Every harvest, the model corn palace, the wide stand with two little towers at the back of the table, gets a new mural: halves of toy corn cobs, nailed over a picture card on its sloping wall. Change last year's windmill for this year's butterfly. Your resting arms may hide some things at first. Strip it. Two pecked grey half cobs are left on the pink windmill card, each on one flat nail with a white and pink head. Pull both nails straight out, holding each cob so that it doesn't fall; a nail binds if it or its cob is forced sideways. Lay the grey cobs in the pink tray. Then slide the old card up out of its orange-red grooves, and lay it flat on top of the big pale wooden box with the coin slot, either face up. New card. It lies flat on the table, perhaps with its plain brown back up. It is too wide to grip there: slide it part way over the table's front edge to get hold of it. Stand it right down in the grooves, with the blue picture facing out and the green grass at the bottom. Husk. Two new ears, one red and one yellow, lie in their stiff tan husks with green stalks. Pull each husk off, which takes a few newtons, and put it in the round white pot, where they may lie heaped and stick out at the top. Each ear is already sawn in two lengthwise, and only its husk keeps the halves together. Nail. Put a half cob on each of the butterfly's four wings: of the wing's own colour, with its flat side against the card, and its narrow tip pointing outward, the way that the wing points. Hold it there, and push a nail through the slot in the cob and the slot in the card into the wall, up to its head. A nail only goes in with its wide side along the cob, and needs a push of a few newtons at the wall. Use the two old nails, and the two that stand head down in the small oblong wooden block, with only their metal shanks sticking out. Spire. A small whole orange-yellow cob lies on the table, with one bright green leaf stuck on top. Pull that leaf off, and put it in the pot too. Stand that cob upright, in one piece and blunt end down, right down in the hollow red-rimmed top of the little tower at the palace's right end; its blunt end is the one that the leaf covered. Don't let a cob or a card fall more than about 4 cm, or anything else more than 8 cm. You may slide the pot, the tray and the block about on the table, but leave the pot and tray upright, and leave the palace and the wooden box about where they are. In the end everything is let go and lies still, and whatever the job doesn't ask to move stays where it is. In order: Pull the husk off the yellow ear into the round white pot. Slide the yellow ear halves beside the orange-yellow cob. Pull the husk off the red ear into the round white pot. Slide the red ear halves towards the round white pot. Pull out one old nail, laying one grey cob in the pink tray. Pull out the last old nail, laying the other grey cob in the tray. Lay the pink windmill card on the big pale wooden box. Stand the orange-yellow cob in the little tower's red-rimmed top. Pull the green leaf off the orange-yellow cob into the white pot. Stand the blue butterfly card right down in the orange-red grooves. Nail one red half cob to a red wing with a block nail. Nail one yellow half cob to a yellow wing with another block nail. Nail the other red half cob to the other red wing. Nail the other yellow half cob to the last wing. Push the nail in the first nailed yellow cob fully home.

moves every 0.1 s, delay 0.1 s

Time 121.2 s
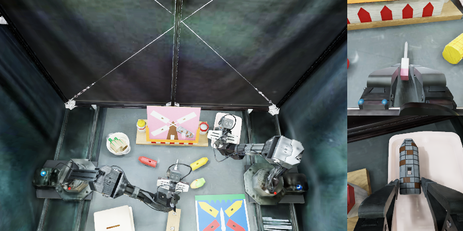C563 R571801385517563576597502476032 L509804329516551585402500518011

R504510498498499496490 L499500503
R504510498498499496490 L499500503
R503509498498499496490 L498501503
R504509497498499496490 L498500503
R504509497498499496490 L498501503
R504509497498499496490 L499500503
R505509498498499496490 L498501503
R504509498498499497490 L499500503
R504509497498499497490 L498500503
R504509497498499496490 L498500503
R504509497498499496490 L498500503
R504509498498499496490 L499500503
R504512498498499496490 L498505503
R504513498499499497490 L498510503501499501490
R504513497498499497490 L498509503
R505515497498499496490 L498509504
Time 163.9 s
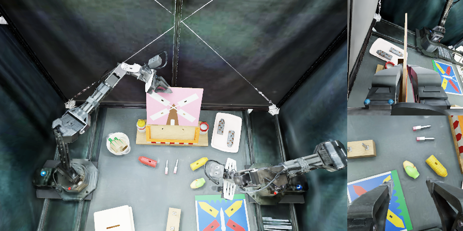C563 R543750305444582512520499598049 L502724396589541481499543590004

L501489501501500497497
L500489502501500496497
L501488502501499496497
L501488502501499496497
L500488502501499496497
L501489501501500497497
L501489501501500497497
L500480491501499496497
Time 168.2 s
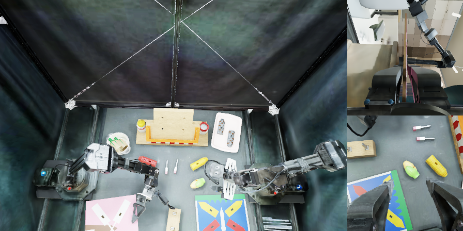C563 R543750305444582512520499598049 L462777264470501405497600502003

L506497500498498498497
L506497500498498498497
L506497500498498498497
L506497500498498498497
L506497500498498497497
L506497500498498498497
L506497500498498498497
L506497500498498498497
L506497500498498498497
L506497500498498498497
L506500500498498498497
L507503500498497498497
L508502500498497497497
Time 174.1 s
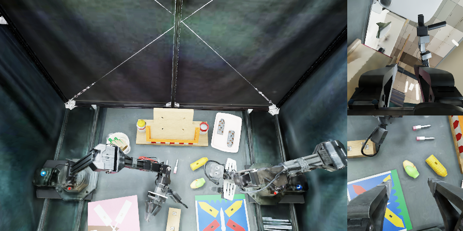C563 R543750305445582512520499598054 L478777265472512405457587524024

L514456488529490517500
L514450496530485507500
L513446501531482498500
R494512503506495489500 L512444512530482486500
R488525505512489477500 L510445520529483478500
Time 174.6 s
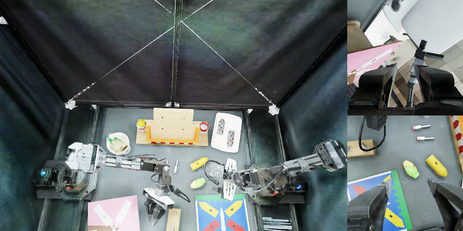C563 R543750305446583513519497598054 L483760264484550415432557546024

R487533508513486469500 L508448529527486471500
R489532510511486467500 L505452534526489468500
R491532509508485467500 L502457538526493467500
R493532508506484467500 L499462540527495468500
R494533508503483466500 L494470542528499470500
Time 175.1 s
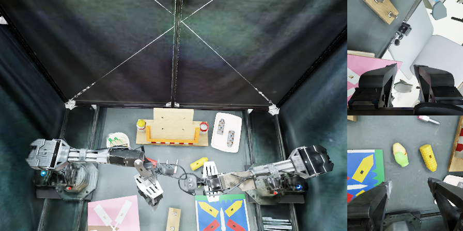C563 R538762307480596519492479597054 L485742277522578441445560558024

R495534508501483466500 L491474542530502471500
R497541507497484467500 L485483543532504475500
R497546507495486469500 L481489542534506478500
R498545505496491479500 L474507537536509484500
R500541504497496488500 L470522532538510489500
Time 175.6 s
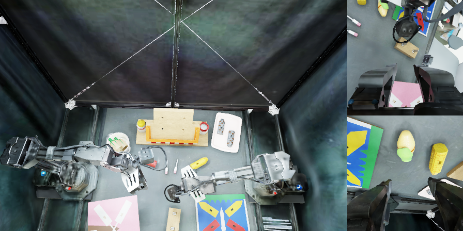C563 R535782310528594521455493589054 L477732298555582482470539587024

R500537502498498495500 L465543521533510498500
R501535502 L462556513528509504500
R504522503 L476540506517505504500
R505509503 L491519502508503501500
R506501503 L501505500
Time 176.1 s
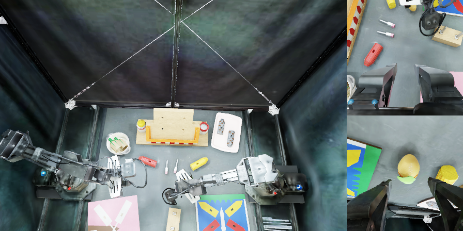C563 R533797310533592521452498587054 L463748305555583508482502598024

R506499504 L503502500
R506499504 L503503499
R506498503 L503502498
R506498503 L503502499
R506498503 L503502498
R506498503 L503501498
R506498503 L503502499
R506498503 L503501498
R506498503 L503502499
R506498503 L503502498
R506498503 L503502498
R506505503 L503501498
R507511504500501498500 L503502498
R507510504 L503501498
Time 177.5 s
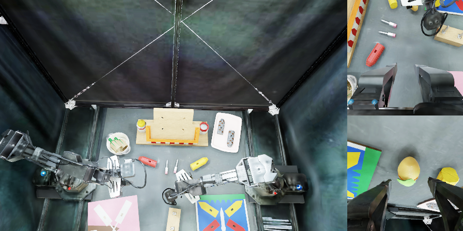C563 R533798310533592520451498587054 L462748306555583510482500598024

R508509504499502498500 L503501498
R508508505 L503501498
R508508505 L503501498
R507504504 L503502498
R508504503 L503502498
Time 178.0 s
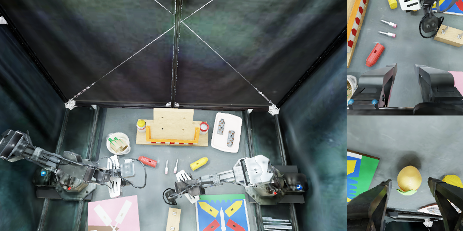C563 R534803310534592520452499588054 L462748306556583510482500598024

R508504503500502498500 L502502499
R508506504500502498500 L501502499
R508506504 L501502499
R507503504 L501502499
R507500503 L501503499
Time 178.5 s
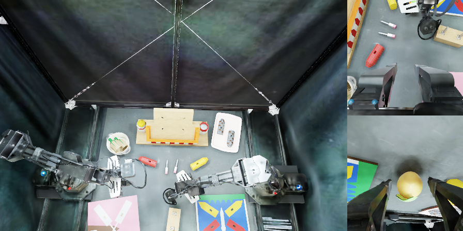C563 R534806311535592520452499588054 L463748305556582510482500598024

R507499503 L501502499
R506498503 L501503499
R506498503 L501502499
R506497503 L501502499
R506497503 L501502499
R506498503 L501502499
R506497503 L501502499
R506497503 L501502499
R506497503 L501501499
R506497503 L501502500
R506498503 L502502499
R505497503 L501501499
R503496501 L501502499
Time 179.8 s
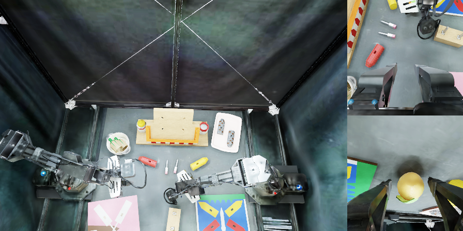C563 R535807311536591520453499588054 L463748306556582510482500598024

R501496501 L502502499
R501496500 L501502499
R501496500 L501501499
R501496500 L501502499
R501496500 L501502499
R501496500 L502502499
R501496501 L501502499
R501496500 L501502499
R501496500 L502502499
R498493499499500502500 L501502499
R495490497499500503500 L501502499
R495491497499500503500 L501502499
R495491498 L501502499
R495492499 L501501499
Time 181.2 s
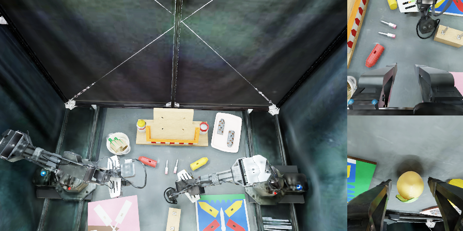C563 R536807311536591519453499588054 L463748306556582510482500598024

R496492498 L501502499
R496492498 L501502498
R496492499 L501502499
R496492499 L501501499
R496492498 L501502499
R497494499 L501502499
R497495498 L501502499
R497496499 L501502500
R498497499 L501502499
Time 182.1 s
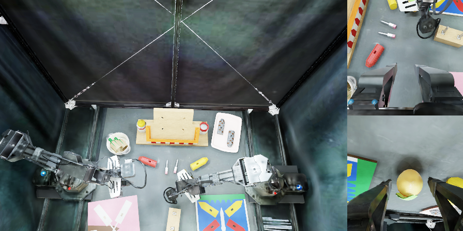C563 R535806311535592519454499589054 L463748305556582510482500598024

R498497499 L501502499
R498497499 L501502499
R498497499 L501502499
R498497499 L501502499
R498497499 L501502499
R498497499 L501502499
R498497499 L501502499
R499497499 L501502499
R498497499 L501502499
R499498499500499501460 L501502499
R499497499500500501460 L501502499
R499498499500499501460 L501502499
R499498499500499501464 L501502499
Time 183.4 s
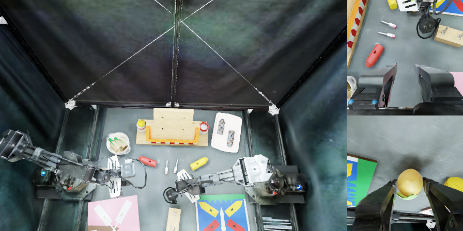C563 R535806311535592519454499589036 L463748305556582510482500598024

R499498499500500501464 L501502499
R499498499499500501464 L501502499
R499497499 L501502499
R500498499 L501502499
R499498500 L501502499
R499498500 L501502499
R499498500 L501502499
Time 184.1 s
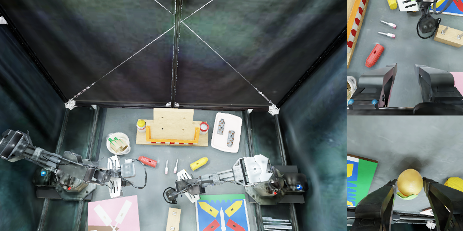C563 R535805311534592519454499589036 L463749305556582510482500598024

R499498500
R499498500
R500498500
hold
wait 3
R501486501 L500500500500500501527
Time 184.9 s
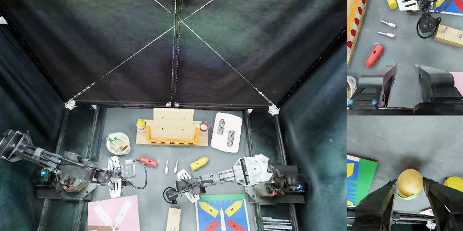C563 R535805311534592518454499589036 L463749305556583510482500598024

R501472501 L500500500500500500527
R500465499501509502490 L500499500500500500515
R499467497501517505490
R498476496501528508490
R497484496500535510490
